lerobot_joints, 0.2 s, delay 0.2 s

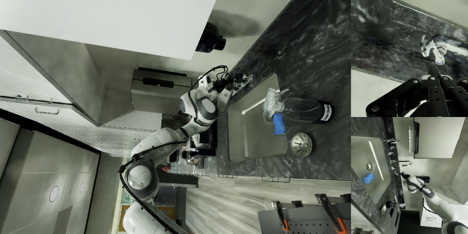R joints 11 35 -13 -106 7 175 -12, 777 -29 140, 56 -8 -83, -7 99 -14, 1. Camera 130 -600 555, 54 83 -14, 2 -18 -98
{"j1.pos": 11.3, "j2.pos": 35.2, "j3.pos": -13.5, "j4.pos": -106.4, "j5.pos": 7.4, "j6.pos": 175.4, "j7.pos": -12.4, "grip.pos": 1}

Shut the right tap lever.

{"j1.pos": 16.3, "j2.pos": 36.2, "j3.pos": -15.4, "j4.pos": -111.8, "j5.pos": 7.7, "j6.pos": 181.7, "j7.pos": -9.1, "grip.pos": 0}
